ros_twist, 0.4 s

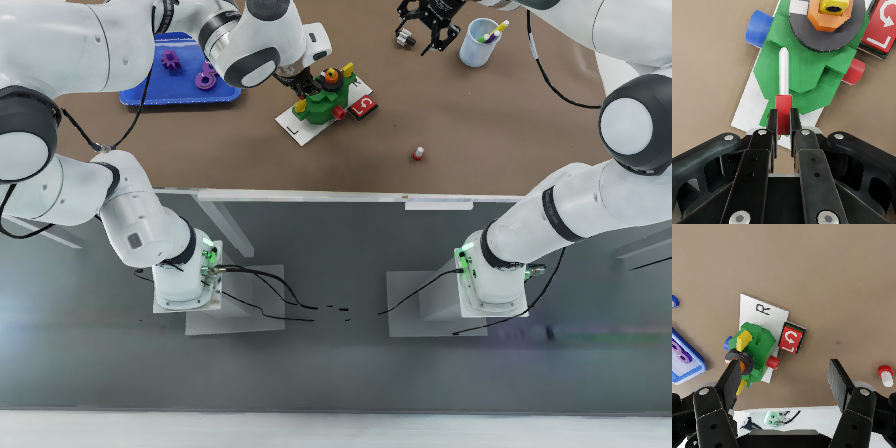R 446 -166 194, -4 42 -91, -53 -78 -34, 78. L 344 93 130, 19 -9 -98, -41 -91 0, 12. Camera -281 14 1001, 31 -1 -95, 1 -100 1

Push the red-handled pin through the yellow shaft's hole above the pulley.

right_twist: {linear: {x: 0.000, y: 0.000, z: 0.000}, angular: {x: 0.00, y: 0.00, z: 0.00}}
right_gripper: {position: 0.078}
left_twist: {linear: {x: -0.019, y: -0.035, z: -0.008}, angular: {x: -0.02, y: -0.01, z: -0.18}}
left_gripper: {position: 0.000}
